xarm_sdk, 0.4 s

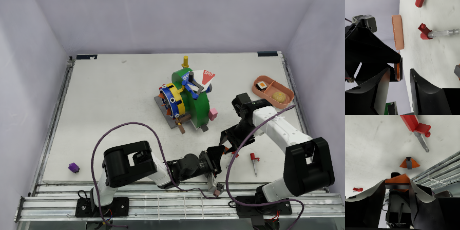R 205 -174 84, -7 18 -98, -88 -48 -3, 36. L 191 -155 80, 33 -92 -20, -7 19 -98, 32. Camera -165 18 971, 51 2 -86, -1 -100 -2
right.set_servo_cartesian([204.8, -174.1, 84.2, -178.5, 11.0, -61.3])
right.set_gripper_position(376)
left.set_servo_cartesian([191.1, -155.0, 80.0, -101.8, -0.2, -160.0])
left.set_gripper_position(331)

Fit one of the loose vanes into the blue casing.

right.set_servo_cartesian([204.9, -174.1, 84.2, -178.5, 11.0, -61.3])
right.set_gripper_position(0)
left.set_servo_cartesian([191.2, -155.2, 81.0, -101.7, -0.3, -160.0])
left.set_gripper_position(283)
